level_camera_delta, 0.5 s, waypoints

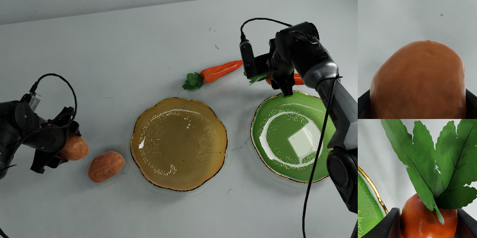R 251 674 376, 15 97 19, -17 -16 97, 39. L -256 657 186, 11 99 8, 40 -12 91, 55. Camera 750, 0 93 36, 100 0 0

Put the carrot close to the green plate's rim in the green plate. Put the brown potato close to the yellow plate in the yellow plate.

R520489428496510496461 L629486489501498498459
